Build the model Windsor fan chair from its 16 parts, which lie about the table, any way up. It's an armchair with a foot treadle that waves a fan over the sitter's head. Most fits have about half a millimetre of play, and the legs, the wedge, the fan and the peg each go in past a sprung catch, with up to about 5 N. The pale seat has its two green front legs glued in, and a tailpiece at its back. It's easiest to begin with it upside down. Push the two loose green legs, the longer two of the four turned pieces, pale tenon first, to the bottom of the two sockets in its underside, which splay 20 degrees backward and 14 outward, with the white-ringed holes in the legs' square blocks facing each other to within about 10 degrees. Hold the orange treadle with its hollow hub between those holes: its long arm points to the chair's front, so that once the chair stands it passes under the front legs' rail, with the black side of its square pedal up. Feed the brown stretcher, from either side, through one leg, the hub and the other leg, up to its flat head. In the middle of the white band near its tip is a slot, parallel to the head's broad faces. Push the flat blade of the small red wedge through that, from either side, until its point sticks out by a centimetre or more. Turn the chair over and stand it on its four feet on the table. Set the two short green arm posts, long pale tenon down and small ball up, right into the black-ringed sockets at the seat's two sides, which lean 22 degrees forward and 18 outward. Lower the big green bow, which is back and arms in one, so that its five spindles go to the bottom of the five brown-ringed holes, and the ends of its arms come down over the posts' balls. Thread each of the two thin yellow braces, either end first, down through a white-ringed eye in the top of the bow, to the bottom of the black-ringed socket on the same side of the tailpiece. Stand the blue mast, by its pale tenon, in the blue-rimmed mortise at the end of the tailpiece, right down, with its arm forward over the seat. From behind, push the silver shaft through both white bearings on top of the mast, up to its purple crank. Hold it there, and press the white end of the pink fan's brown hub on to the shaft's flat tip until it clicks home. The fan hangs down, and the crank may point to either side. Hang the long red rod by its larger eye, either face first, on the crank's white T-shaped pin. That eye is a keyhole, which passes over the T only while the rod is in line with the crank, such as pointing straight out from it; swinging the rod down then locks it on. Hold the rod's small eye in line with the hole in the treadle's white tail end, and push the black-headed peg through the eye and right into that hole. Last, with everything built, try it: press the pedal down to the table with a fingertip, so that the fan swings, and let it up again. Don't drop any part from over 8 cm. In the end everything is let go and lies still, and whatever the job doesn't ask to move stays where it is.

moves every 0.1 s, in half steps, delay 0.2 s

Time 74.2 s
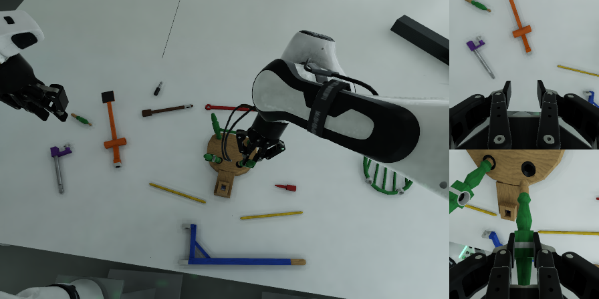C563 R521657320469590468595527484022e585553238 L411615331500600500600500491040e390548213

R498520512498498490490
R500520510496498490490
R500522510496498490490
R497520509497500492490
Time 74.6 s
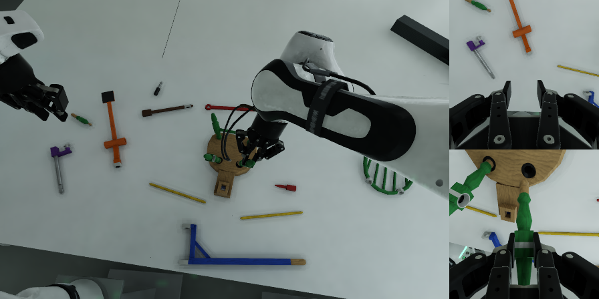C563 R521658320469589467595527484022e585553239 L411615331500600500600500491040e389548213

R497516507
R499508504
hold
R502494500
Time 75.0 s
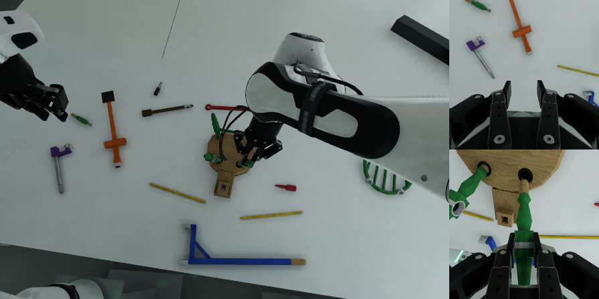C563 R520661321473590466596523484022e584555242 L411615331500600500600500491040e389548213

R502492498
R504494497
R503496495
R503496495
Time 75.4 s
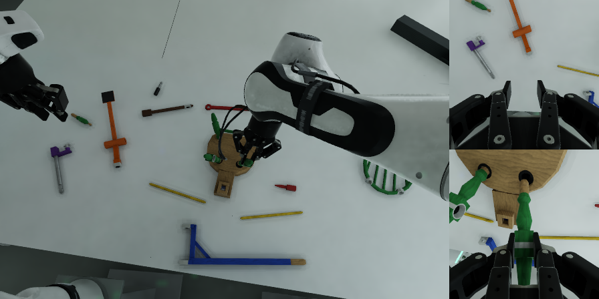C563 R520661322473590466596522484022e584556243 L411615331500600500600500491040e389548213

R503496495
R503496495
R503496495
R503496495
R503496495
R503498495
R503500495
R503502495
R503502495
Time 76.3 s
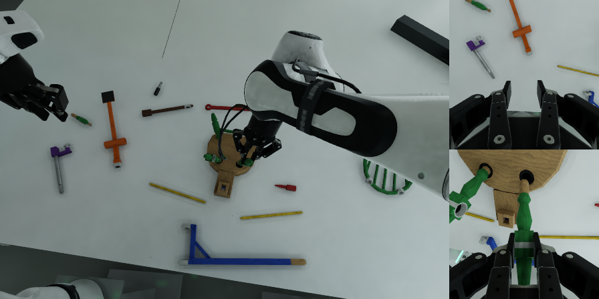C563 R520660322473590466596522484022e584555242 L411615331500600500600500491040e389548213

R502502498
hold
hold
hold
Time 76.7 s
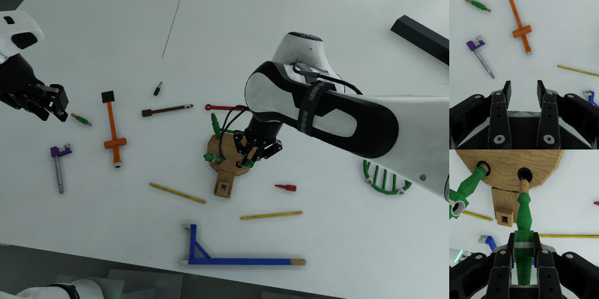C563 R520660321474590466596522484022e584555242 L411615331500600500600500491040e389548213

hold
R498504502
R498506502
R498512502
R499518504
R497520505
R497520507
R495518507
R493514509
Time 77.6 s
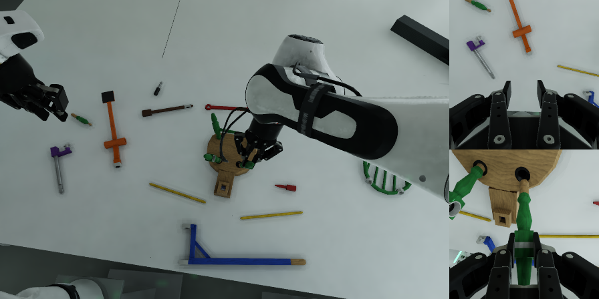C563 R521661321474590466596522484022e584555242 L411615331500600500600500491040e390548213

R493512509
R493510509
R493510509
R493510509
R493510509
R493510507
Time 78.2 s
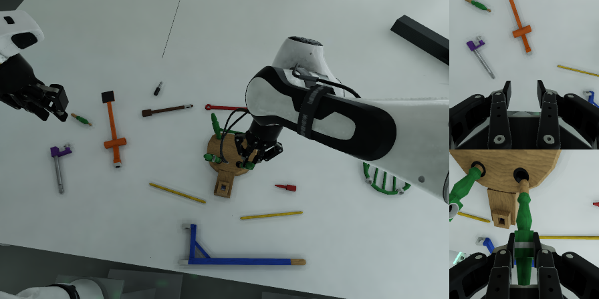C563 R521662321474590466596522483022e584555242 L411615331500600500600500491040e390548213

R495508505
R495506505
R494504503
R494500503
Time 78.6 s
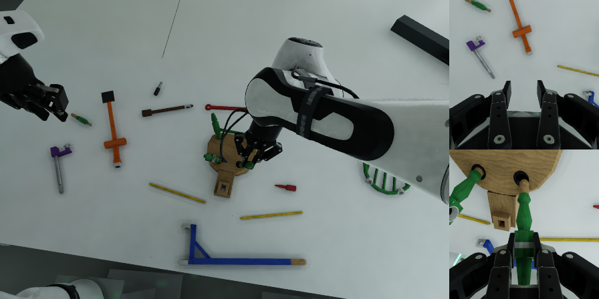C563 R521663321474590467596522483022e584555242 L411615331500600500600500491040e390548213

R494498503
R497498505
R497498505
R496498503
hold
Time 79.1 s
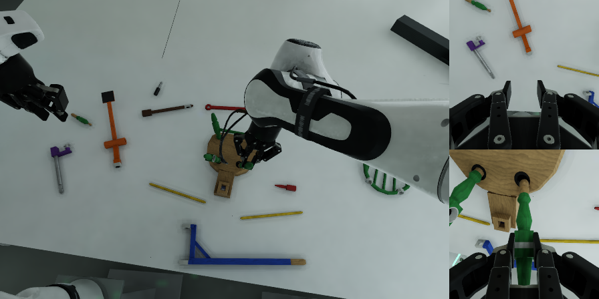C563 R521664321474590467596522484022e584556243 L411615331500600500600500491040e390548213

hold
hold
hold
hold
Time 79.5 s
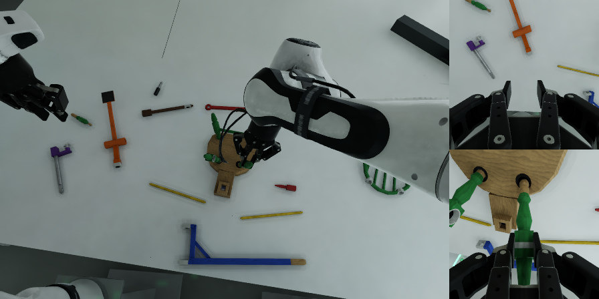C563 R520664322473590466596522484022e583556243 L411615331500600500600500491040e390548213

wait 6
R500498500
R500500502
R498504502
R499508504
R497514507
R497518509
R496520511
R496522511
R496526511
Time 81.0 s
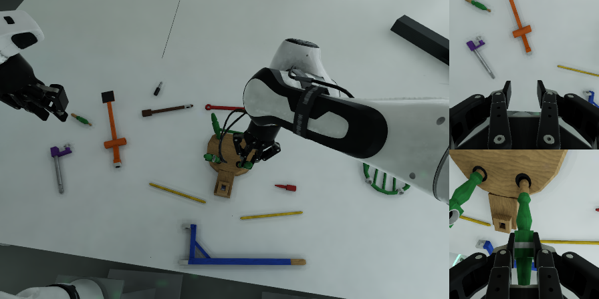C563 R520664322474590466596522484022e583556244 L411615331500600500600500491040e390548213

R498528511
R498530511
R498532511
R498532511
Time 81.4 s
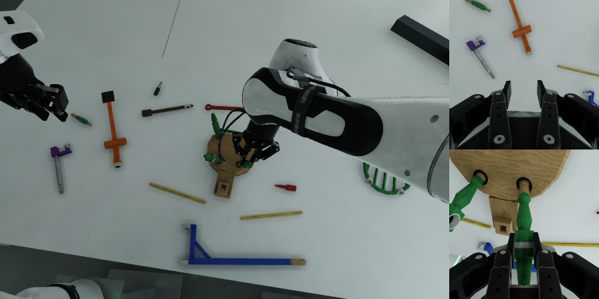C563 R520666323473590466596522484022e583557245 L411615331500600500600500491040e390548213

R498530511
R498532511
R496534513
R496538513
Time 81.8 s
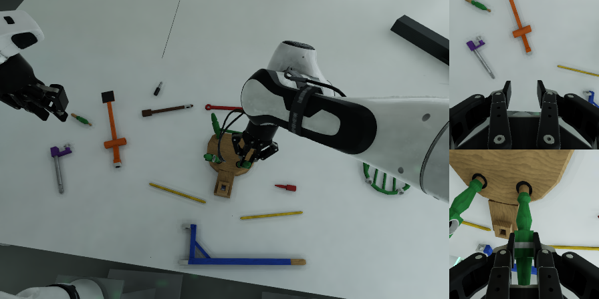C563 R520667323473590465596522484022e582558246 L411615331500600500600500491040e390548213

R496538513
R496536513
R496538515
R496540515
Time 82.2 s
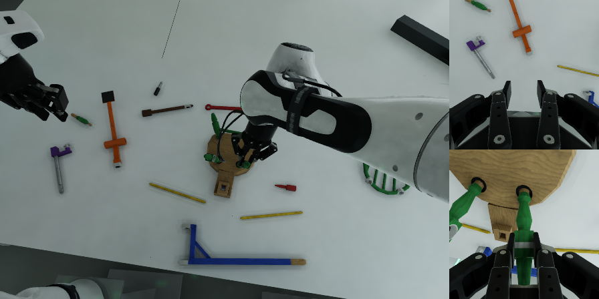C563 R519669324473590465596522484022e582559247 L411615331500600500600500491040e390548213

R496540515
R496540515
R496540515
R496540515
R496540515
R496540515
R496540515
R496540515
R496540515
R497520507500500500490
R500500498
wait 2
R500500498500500500514
R500500498500500500512
R500500498500500500512
R500500500500500500506
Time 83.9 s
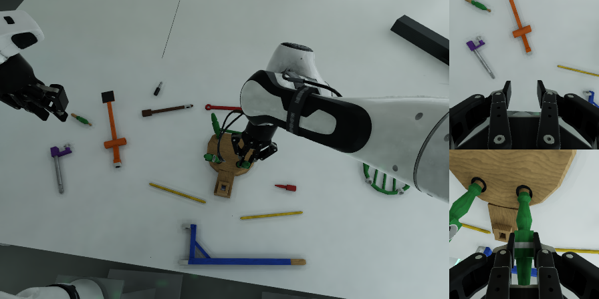C563 R519669324473590465596522484025e582559247 L411615331500600500600500491040e390548213

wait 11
R502496502 L501512508500496500500
R503490504 L501526516500492500500
R506480509 L499552531500482500500
R508468513 L499574545500474500500
